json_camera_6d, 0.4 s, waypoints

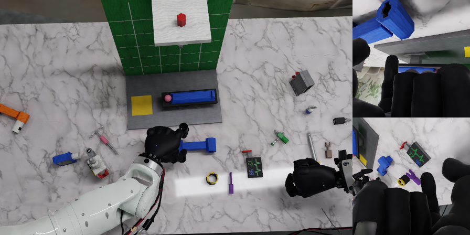R 332 165 1012, 1 16 99, 100 0 -1, 20, tips -13 -143 195, -2 -163 187, -30 -137 94, -13 -136 82, 2 -128 80. L 19 77 1088, 63 21 75, -3 -95 30, 31, tips -35 147 186, -24 177 183, -29 139 85, -18 136 76, 1 130 70. Camera 1124, 0 -29 -96
{"right": {"position": [0.332, 0.165, 1.012], "rotation": [0.006, -0.987, 0.161, 1.000, 0.005, -0.007], "gripper": 0.020, "thumb": [-0.013, -0.143, 0.195], "index": [-0.002, -0.163, 0.187], "middle": [-0.030, -0.137, 0.094], "ring": [-0.013, -0.136, 0.082], "little": [0.002, -0.128, 0.080]}, "left": {"position": [0.019, 0.077, 1.088], "rotation": [-0.776, 0.209, 0.595, -0.031, -0.955, 0.295], "gripper": 0.031, "thumb": [-0.035, 0.147, 0.186], "index": [-0.024, 0.177, 0.183], "middle": [-0.029, 0.139, 0.085], "ring": [-0.018, 0.136, 0.076], "little": [0.001, 0.130, 0.070]}}

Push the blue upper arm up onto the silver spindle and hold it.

{"right": {"position": [0.286, 0.178, 1.023], "rotation": [0.003, -0.987, 0.163, 1.000, 0.002, -0.004], "gripper": 0.022, "thumb": [-0.012, -0.143, 0.194], "index": [-0.002, -0.162, 0.187], "middle": [-0.030, -0.137, 0.094], "ring": [-0.013, -0.136, 0.082], "little": [0.002, -0.128, 0.080]}, "left": {"position": [0.019, 0.077, 1.088], "rotation": [-0.777, 0.207, 0.595, -0.030, -0.955, 0.294], "gripper": 0.035, "thumb": [-0.035, 0.147, 0.186], "index": [-0.024, 0.176, 0.183], "middle": [-0.029, 0.139, 0.085], "ring": [-0.018, 0.136, 0.076], "little": [0.001, 0.130, 0.070]}}
